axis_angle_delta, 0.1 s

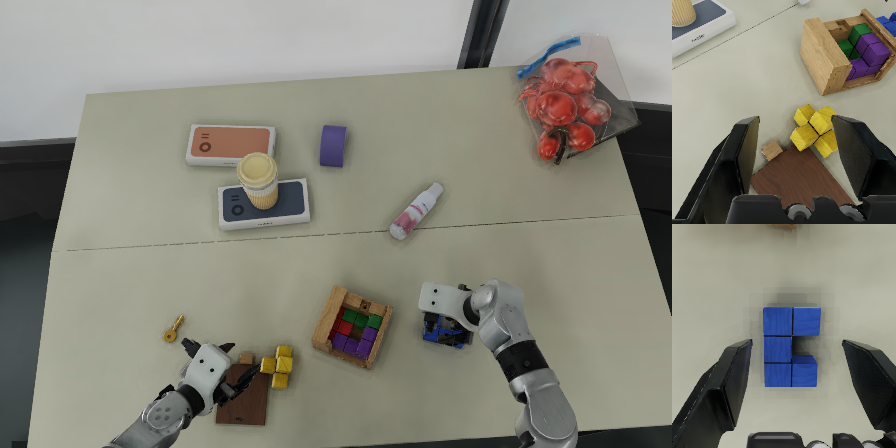R 337 -174 55, 7 35 -93, 98 -21 0, 61. L 252 164 122, 67 -53 -52, -61 -79 1, 50. Camera 48 -8 1058, 43 3 -90, 3 -100 -2

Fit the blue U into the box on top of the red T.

right position: 0.0 0.0 0.0; rotation: -0.05 0.09 -0.99 0.1; gripper: 6.1
left position: -0.2 0.1 -0.3; rotation: 0.21 0.98 0.06 0.5; gripper: 5.0
